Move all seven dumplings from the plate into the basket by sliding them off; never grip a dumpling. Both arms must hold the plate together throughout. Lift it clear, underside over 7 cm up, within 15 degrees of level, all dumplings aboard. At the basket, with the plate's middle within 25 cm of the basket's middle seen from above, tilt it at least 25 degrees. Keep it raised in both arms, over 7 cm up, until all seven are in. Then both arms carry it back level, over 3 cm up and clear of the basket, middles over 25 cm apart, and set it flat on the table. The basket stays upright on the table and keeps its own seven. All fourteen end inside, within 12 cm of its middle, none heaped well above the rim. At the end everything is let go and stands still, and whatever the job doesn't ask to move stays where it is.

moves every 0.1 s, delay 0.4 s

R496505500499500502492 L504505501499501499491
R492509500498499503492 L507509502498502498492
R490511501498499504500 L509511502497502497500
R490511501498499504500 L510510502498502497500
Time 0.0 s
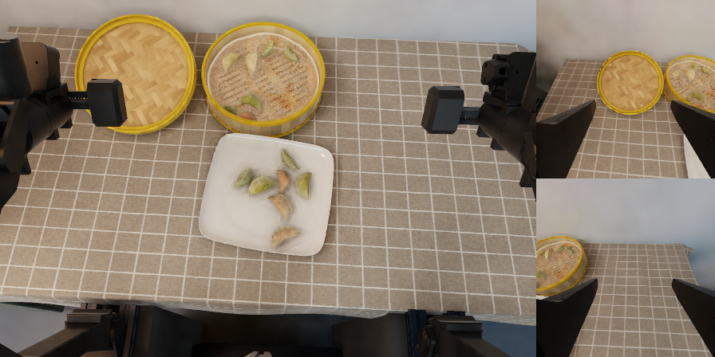C568 R577630336505564577600500494086 L428634341502563577600500497086

R490512501498499504500 L510510502498503497500
R490511501498499504500 L509510502497503497500
R490511501498499504500 L509510502497502497500
R494506500 L506507501
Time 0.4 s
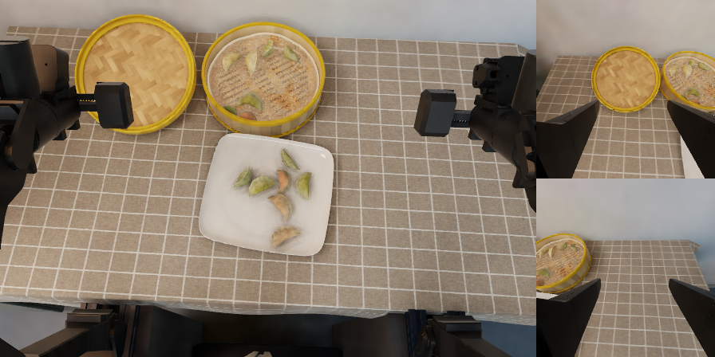C568 R574633336501566575600503495079 L430637341505566575600498495079

R494507500499500502492 L506507501499501499492
R492509500498500503492 L507508501498502498492
R490512499497500504500 L509511500497502497500
R490510499498499504500 L509511500497502497500
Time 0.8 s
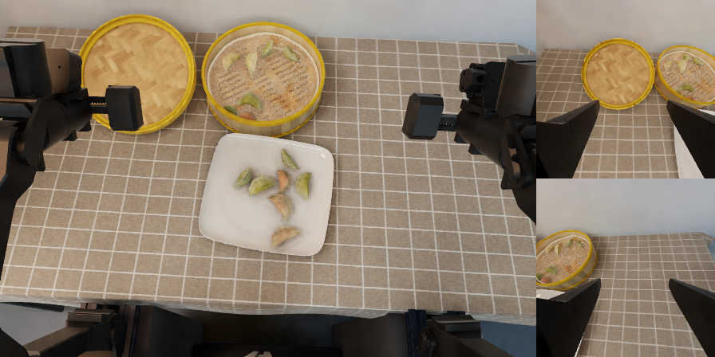C568 R570638337497568573600508496079 L434641342510569572599494492078

R490511499498499504500 L509511500497502498500
R490511499498499504500 L509511501498502497500
R490510499498499504500 L510510501498503497500
R494507499 L507507501498502498500
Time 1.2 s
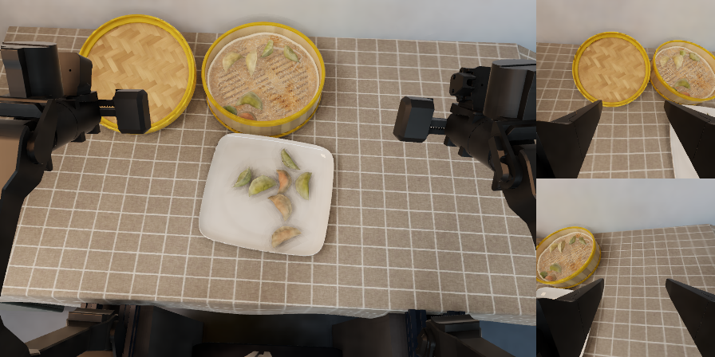C568 R567641336494570571599512496072 L437645342514571570599491490071

R494507498498500502491 L506507499498501499493
R492509498498500503491 L507508499498501498493
R490511497497500504500 L509510499497502497500
R490512497497499503500 L509510499497502497500
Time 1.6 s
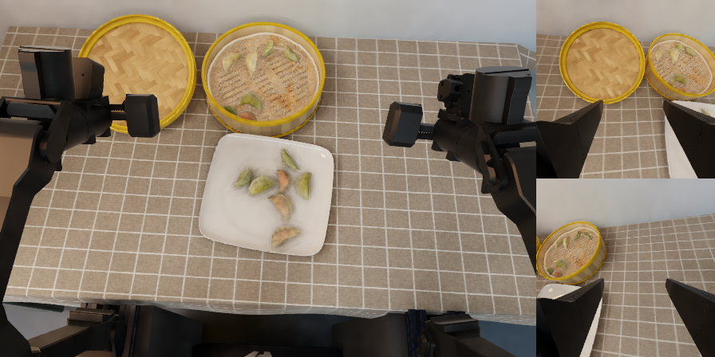C568 R563645336490571569598517497072 L440649342518572567598487487070

R491512497497499503500 L509511499497502498500
R490511497497500503500 L510510499497502498500
R490511497497500504500 L509510499497502497500
R494507499 L506506499498502498500
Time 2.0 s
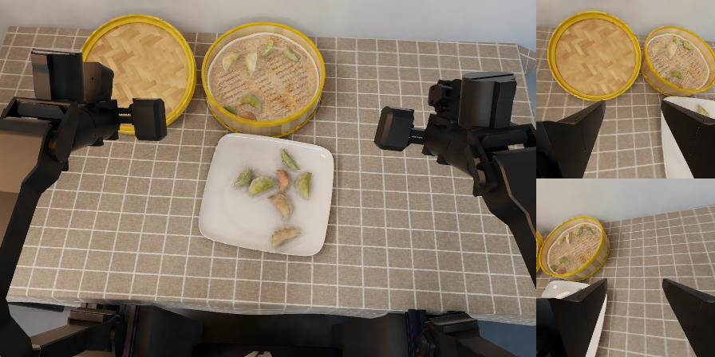C568 R560650335486573566598522496063 L444653342522575563598483486063

R495507498498500502493 L506507499498501498493
R493509497498500502493 L507508498498501498493
R491511495497500503500 L509510497497502498500
R491512495497500503500 L509510497497502498500
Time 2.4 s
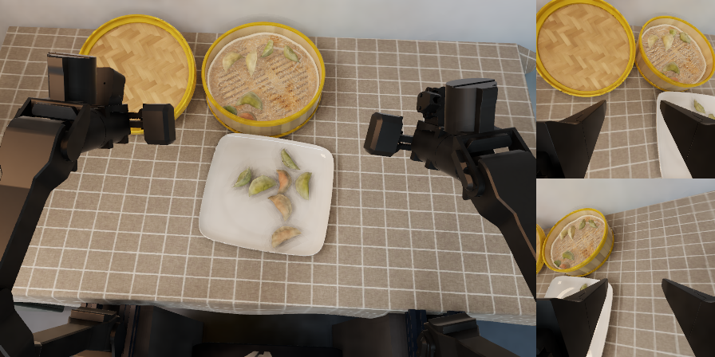C568 R557653334483575564597525496062 L447657341526576559597480484062

R491511496497499503500 L509511497497502498500
R491511496497499503500 L509511497497502497500
R491510496497500504500 L509510498497502497500
R494507497 L506506498
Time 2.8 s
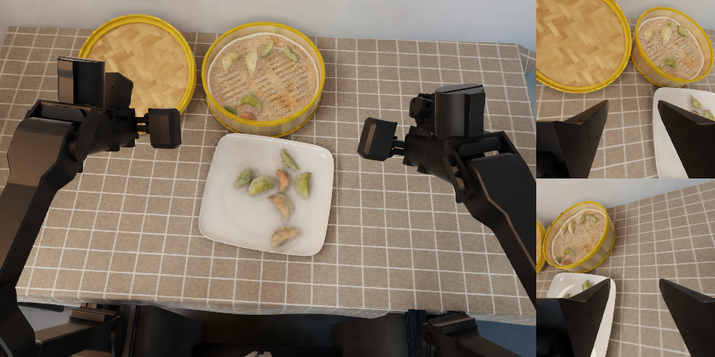C568 R553658332480577561596529495056 L450661340529578555596477483055

R495507496498500502492 L505506498498501499493
R493509495498500502492 L507508497497501498493
R491511494497500502500 L509510496497501497500
R492510494497500503500 L509510495497502498500
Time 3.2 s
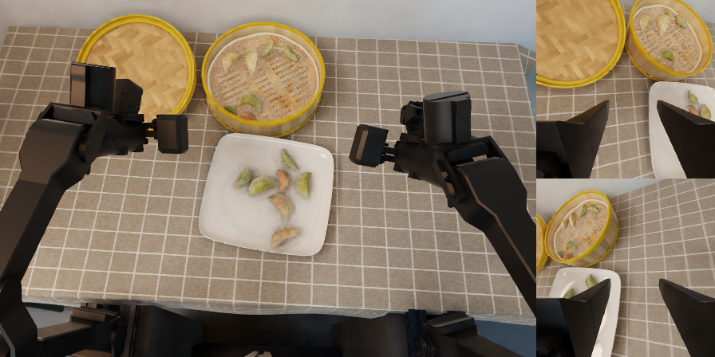C568 R551661331477578558595532494056 L453665339532579552595473482055

R492511494496500503500 L508510496497502498500
R492512494496500503500 L508510496496502498500
R491510495497500503500 L508511496496501498500
R495506496 L506506497
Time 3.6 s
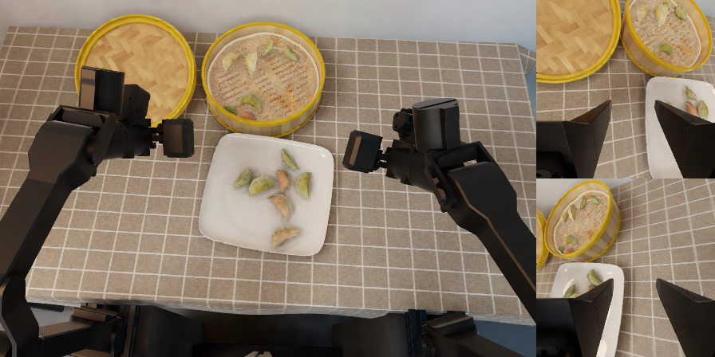C568 R548665329475579556594534493048 L455668338535580548594470482049

R495507495498500501492 L506505496498501498492
R494509494497500502492 L507507496497502498492
R493511493497500502500 L507509495497502498500
R493510493496500503500 L508510495497501498500
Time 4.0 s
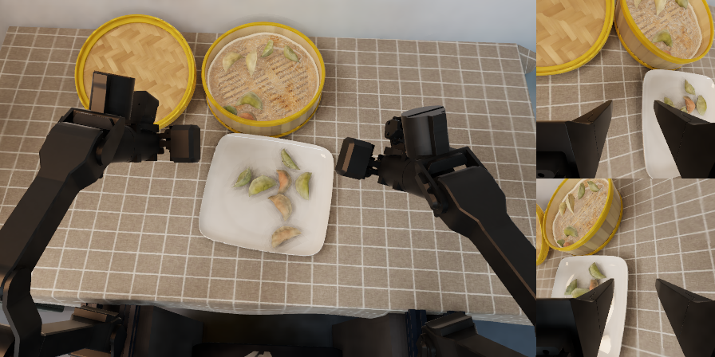C568 R545669327472581552592538491048 L458672336538582544593467481048

R492511492496500503500 L508510494496501498500
R493510493497500502500 L508509495497501498500
R494509493497500502500 L507508495497502498500
R495506495 L505506496498501498500
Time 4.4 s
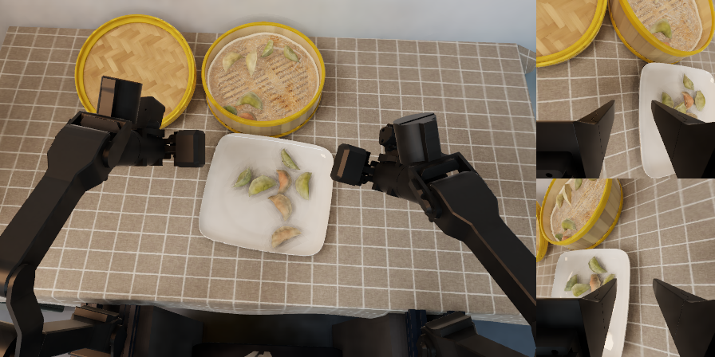C568 R542672325470582549591540490040 L461675334541582539591464481041

R496506495498500502493 L505505496498501499493
R496507495498500501493 L505506496498501499493
R496507495497500501500 L505505496498501499500
R496506495 L504505496498501499500
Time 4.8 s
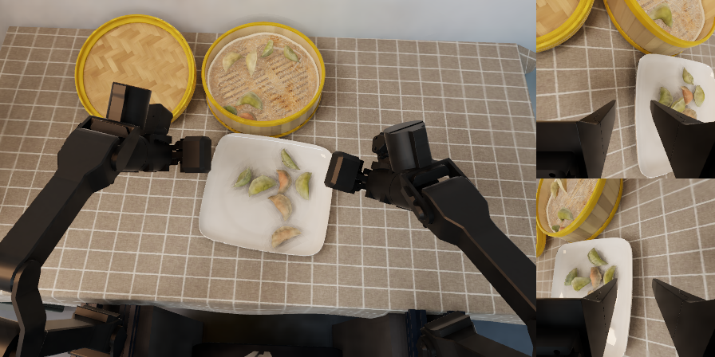C568 R540676322467583545590542488040 L463679332543583535590461481039

R498505496498501501500 L504503497498500498500
R497504496 L503505497
R498503497499500501500 L503504497498501499500
R498504496 L503503497
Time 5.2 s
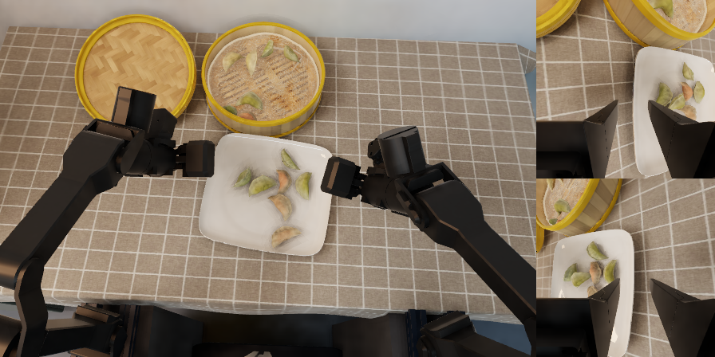C568 R538679320466584542589543487034 L465681330545584532589459481032

R498503497499500501500 L503502498
R498502497 L502502498499500500500
R498502498499501501500 L503502498
R498503497 L502502499499500499500
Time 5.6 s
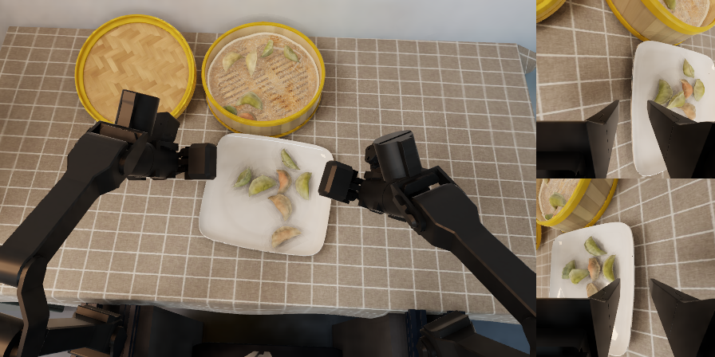C568 R537680318465584541589544486033 L466683329546584530589457482032

R498502498499500501500 L502502498
R499504497 L502502498499501499500
R498502498499500501500 L502503498
R498503497 L502502498499501499500
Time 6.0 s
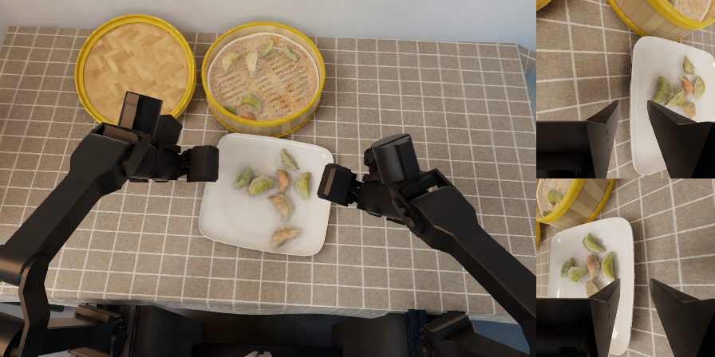C568 R537681317464585540588544485033 L467684328547584528588457482032

R498503497498500501500 L503503497
R498503497 L503502498
R499502499 L502501499
hold
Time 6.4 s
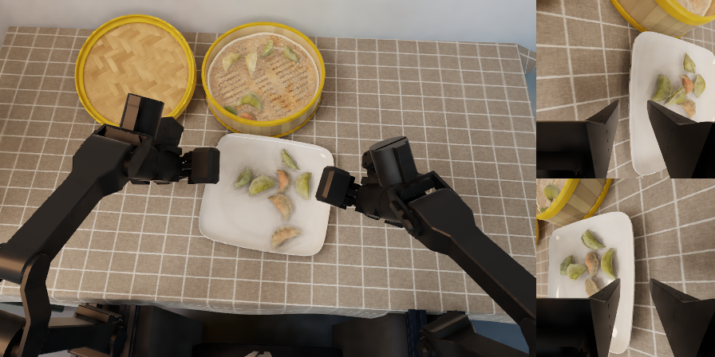C568 R536683316464585539588545484033 L468685327548584526588456482032

hold
hold
hold
hold
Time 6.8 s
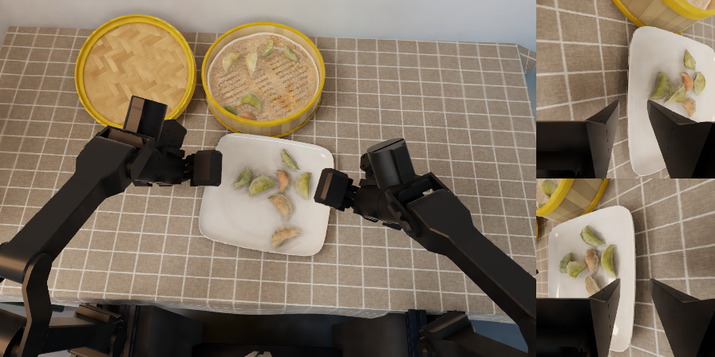C568 R535684315463585537588545484033 L469686327548584525587455482032

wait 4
R498504501 L501504500
R496507501 L503507499
R496509501 L504508499499500500500
R496508501 L503507499
R496507500 L502507499
R497506500499500500500 L502506499
R497506500 L503506499
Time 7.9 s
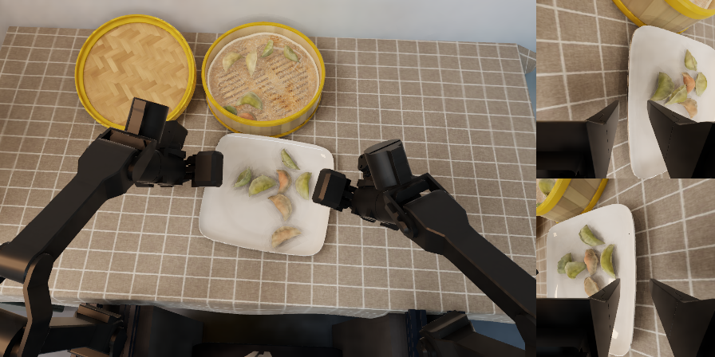C568 R534685316463585537587546484033 L469687327548584526587455482032

R497506501 L503505500
R498505501 L502505500
R498504500 L501505499
R497504500 L501504499
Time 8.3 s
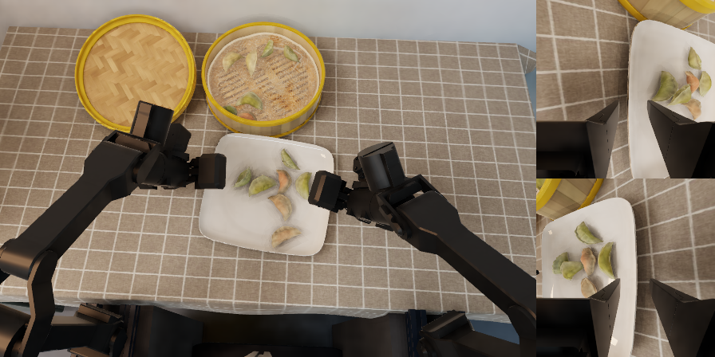C568 R533688316463585537588545483033 L470690326548584525588455482032

R498505500 L502504500
R498504500 L502504500
R498503500499501500492 L502504499500500499494
R498504500499501500492 L501505499499500499494
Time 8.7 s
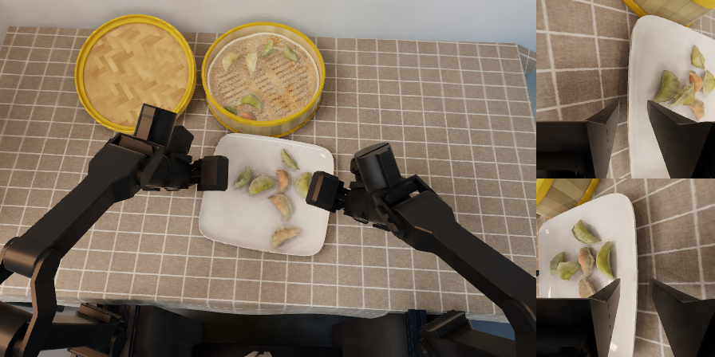C568 R532690316463585536588545483033 L471691326548584525588455482032

R497504501 L502505499
R498504501 L502504499
R498504500 L502504499
R498503500 L502504499
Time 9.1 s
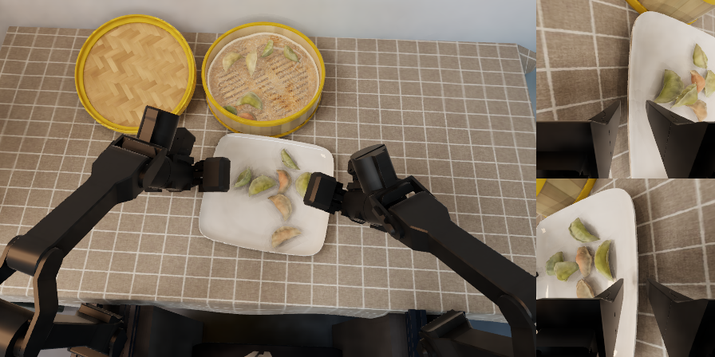C568 R531691316463586536587545482025 L472693326548584525587455482026

R499503500500500500475 L501502500500500500474
R500501500500500500475 L500501500500500500474
R500500499500499500490 L500501500500500501488
R501501499500500499492 L501500500500500500493
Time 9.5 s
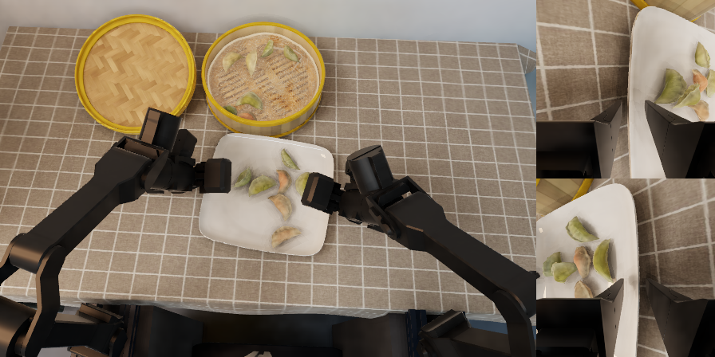C568 R530693317463586536587545482025 L473694326549584525587454482026

R500501499500500500492 L501500499500500500493
R500502499500500500492 L500501499500500500493
hold
hold
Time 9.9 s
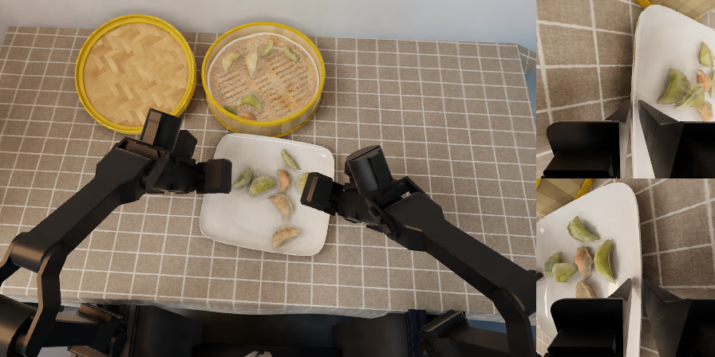C568 R530693317463585537587546482008 L472695326548584525588455483007

R500502498
hold
hold
R500502499
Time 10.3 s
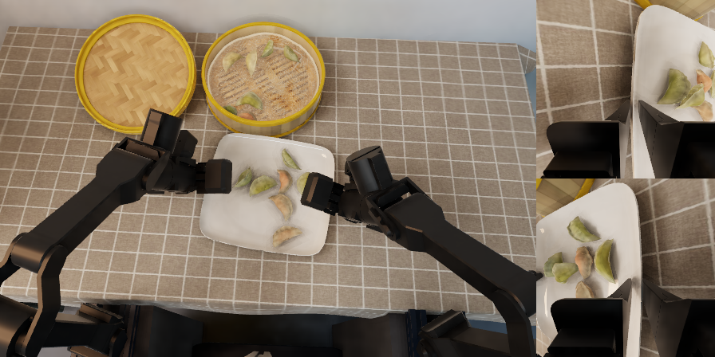C568 R530693317463585537587546482008 L472695326548584525588455483007

R500502499
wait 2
R501495499 L500494499
R501489497 L501488498
R500485497 L501484498
R499482499 L500482499
R499482500 L500482500
R500483500 L500482500
R500483499 L499482500
R499485499 L500485500
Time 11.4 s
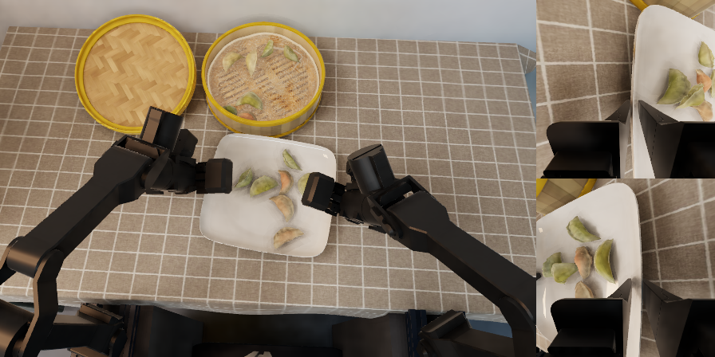C568 R530689316463586536587545482008 L473691325548585524588455483007

R500486503 L500485503
R500485507 L499485507
R500484509 L499483509
R499485509 L499484508
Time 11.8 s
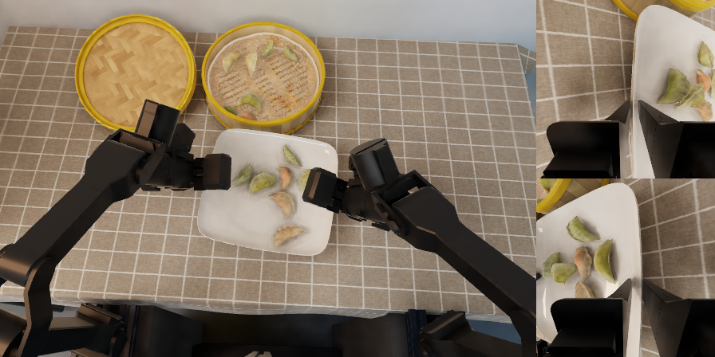C568 R530684315463586536587545482008 L472686324548585524588455483007

R499485508 L500484508
R499485508 L500485508
R499484508 L500485509
R499487507 L499487507
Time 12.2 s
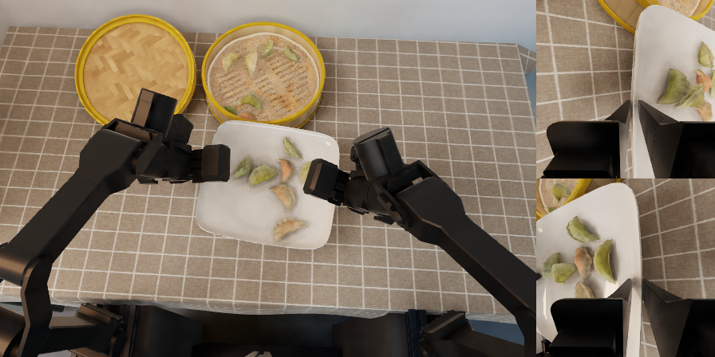C568 R530679317463586536587545482008 L472680326548584525588455483007

R499491508 L499491508
R500494510 L499494509
R500495511501499500492 L499494510
R499495510 L499494509
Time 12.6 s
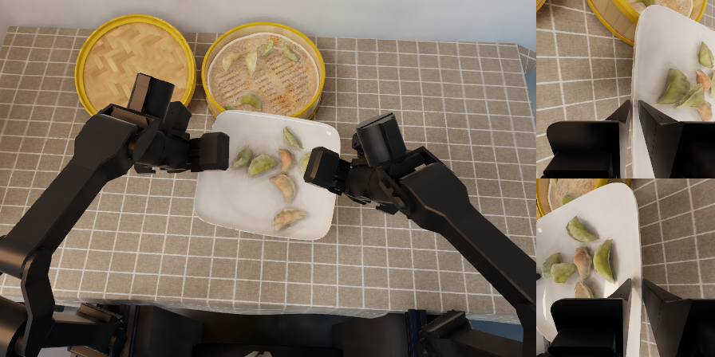C568 R530673321463586536587545481008 L472675330548584525588455484007

R500495509 L500495508
R500496508 L499495507
R500496508 L499496507
R499496507 L499495506
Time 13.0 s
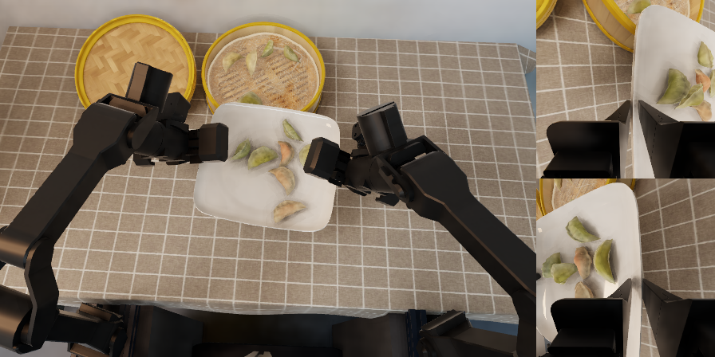C568 R530672324463586536587545482008 L472674332548584524588455484007

R499496506500499500492 L499495506501499500493
R500496506 L500496505
R500496506 L500496505
R500497505 L500496505
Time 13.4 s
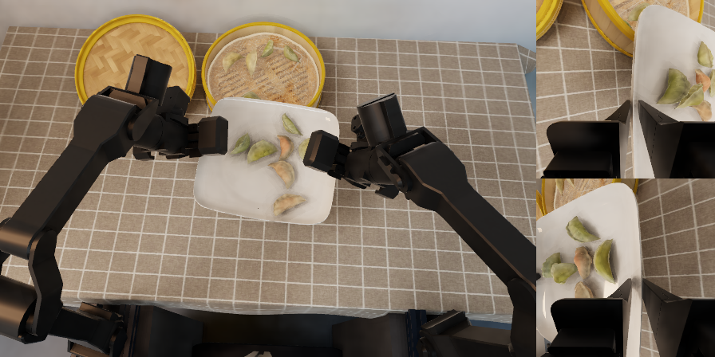C568 R530671327463586535587545482008 L472673335548584525588455484007

R499497505 L499496505
R499496505 L499496505
R500496505 L499496505
R500496505 L499496505
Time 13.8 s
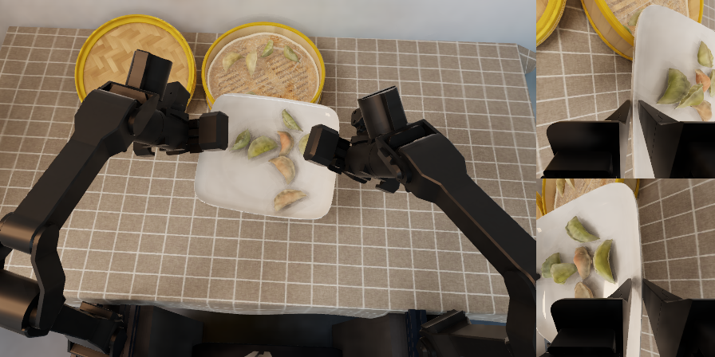C568 R530671329463586535588545482008 L472673337547585525588455485007

R499497505 L500495505
R499497506 L499496505
R500496506501499500492 L499496505
R500496504 L499496503
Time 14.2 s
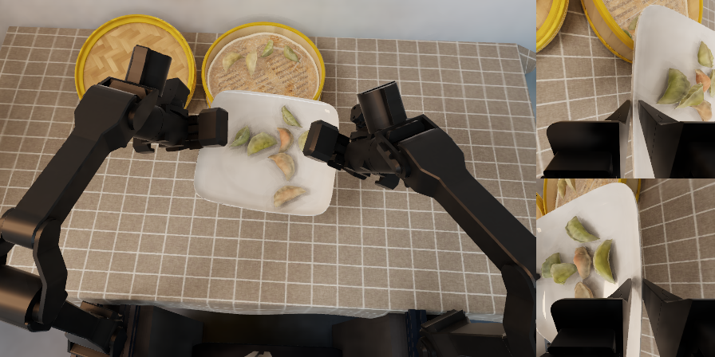C568 R530670330463586534588545482008 L472672338547585525588455485007

R500497502 L500497502
R500497501 L500497501
R500497501 L500498501
R500498501 L499497501
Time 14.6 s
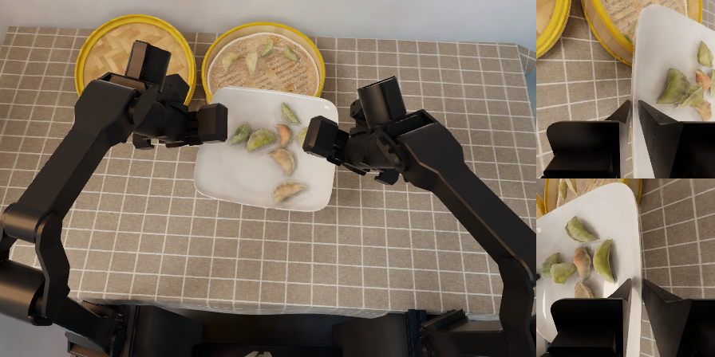C568 R530670332463586534588545483008 L472672340547585525588455485007

R500498501 L500497501
R499498501 L500497501
L500497501
R500497501 L500498501
R500497501 L500497501
R500498501 L499497501
R500498501 L500497501
R500498501 L500497501
R500497501 L500497501
R499497501 L500497501
L500497501
L500497501
L499497501
L499497501
R499498506 L499498506501499500493
R499499512501499500492 L498497512
R499499515 L498498514
R499499515 L498498514501499499493
R499500515501499500492 L498497514
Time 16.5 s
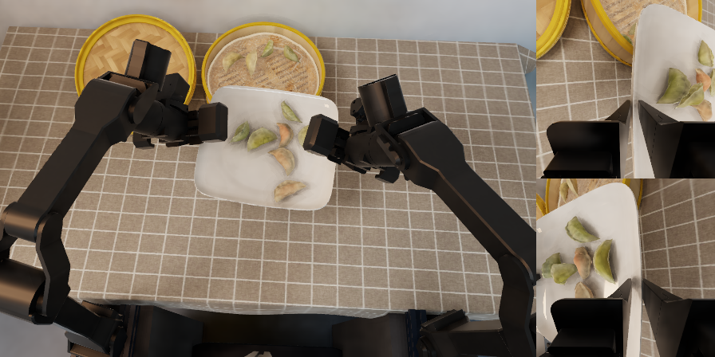C568 R530670333463586535588545483008 L472671340547585525588455485007

R499499515 L498498514501499500493
R499499514 L498497513
R499499514501500499492 L498497513502499500493
R498498514 L498497514
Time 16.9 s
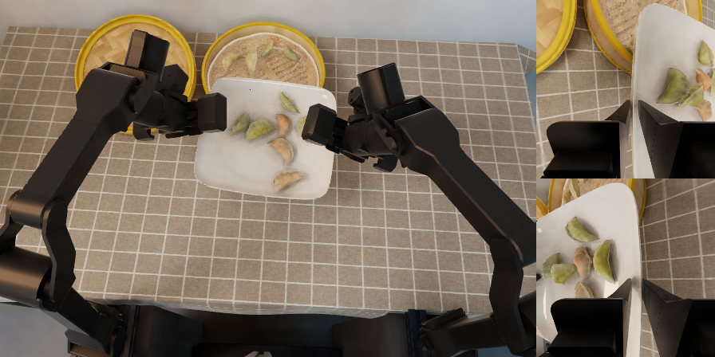C568 R529670338462586535588545485008 L471671345547584526588455486007

R499498515502499499492 L498497515503499499493
R499498515 L498497515503499499493
R499498514 L498496514
R499498515502499500492 L498496514502499500493
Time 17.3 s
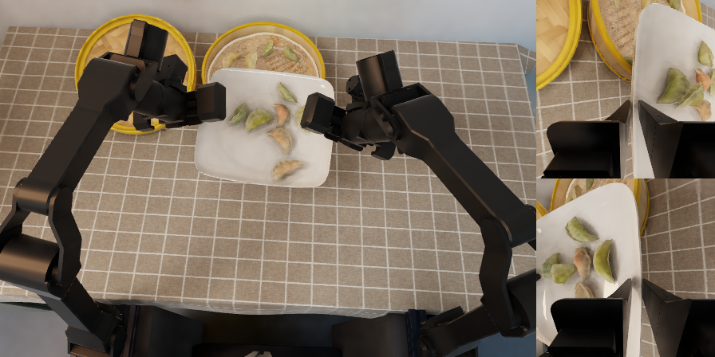C568 R529670345463586536588545486008 L470671351547584527588455486007

R499498514 L498496514
R499499514502499499492 L498497514503499500493
R499497515503500499492 L497496514504499499493
R499497515 L497496514504499499493
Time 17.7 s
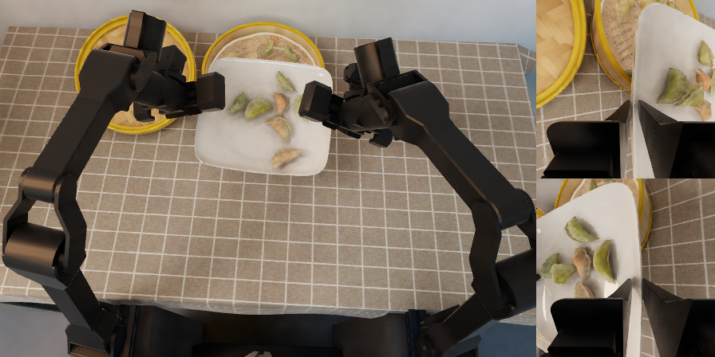C568 R528669351463585537589544488008 L470671357547583530588455486007

R499497514502499500492 L497495515504499499493
R499497515503499500492 L498495514503500499493
R499498515503499499492 L498495515503499499493
R499497514503500499492 L498495514503499500493
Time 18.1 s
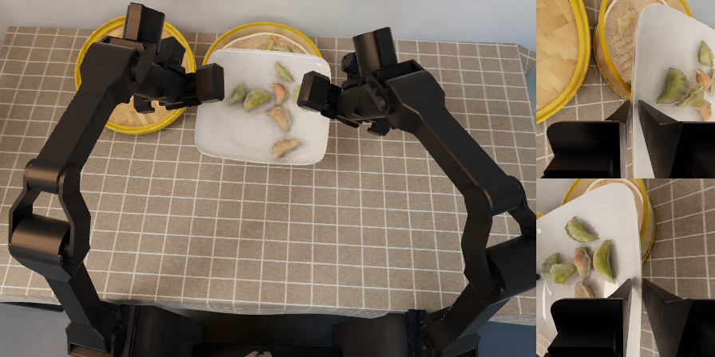C568 R528669356463584539589544490008 L469671361547582532588455486007

R499496515504500499492 L498495514504499500493
R499497514503499499492 L498495514505499499493
R498496514503499499492 L497496514505499499493
R499496515504499499492 L498495514504499499493
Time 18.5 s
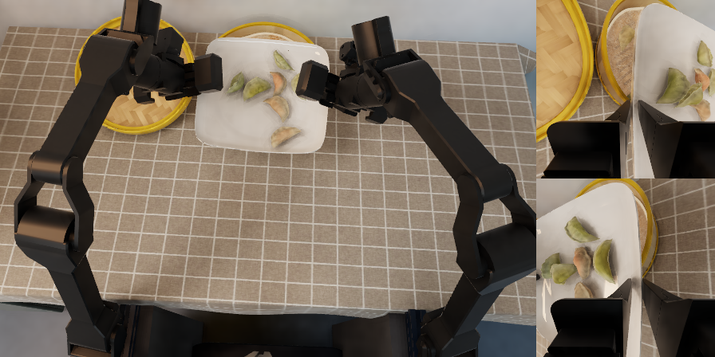C568 R528668362463583542589544492008 L469670366548580535588454485007

R499497515504499499492 L498494515504499499493
R499496514504499500492 L497494515505499499493
R499496515504499500492 L498494514505499499493
R499496515504499499492 L498493514505499499493
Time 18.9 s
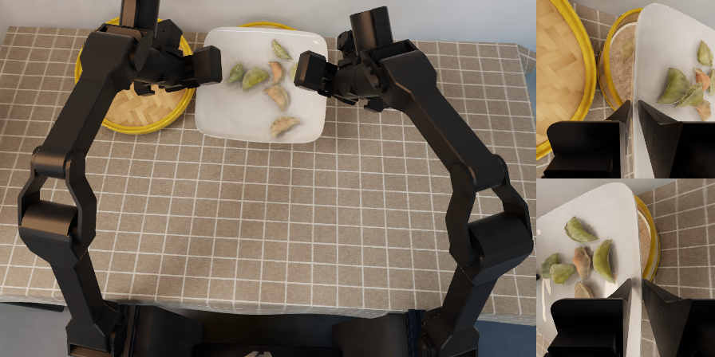C568 R527667368464581545590543495008 L468670372548578540587454484007

R499495515505499499492 L499493514506499499493
R499495514505500499492 L498494514506499499493
R499496514505500499492 L498494514506499499493
R498495514505499499492 L498493515506499499493
